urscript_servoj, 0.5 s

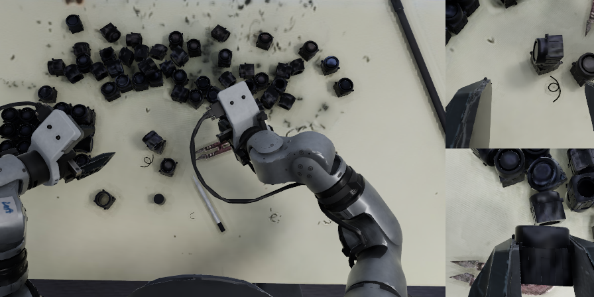R joints -51 -26 31 -7 83 63 -46, 331 -9 88, 57 36 -74, 50 -87 -4, 26. L joints -11 53 23 -28 -8 61 -71, 271 203 137, 51 -56 -65, -73 -68 1, 50. Camera 117 -1 731, 24 0 -97, 2 -100 0
servoj([-0.8877, -0.4514, 0.5379, -0.1205, 1.4546, 1.0927, -0.7971]) # right
rq_move(173) # right
servoj([-0.1883, 0.9170, 0.4015, -0.4828, -0.1462, 1.0567, -1.2371]) # left
rq_move(95) # left

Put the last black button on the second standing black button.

servoj([-1.0740, -0.4153, 0.8464, -0.1818, 1.2499, 1.1572, -0.3154]) # right
rq_move(191) # right
rq_move(96) # left
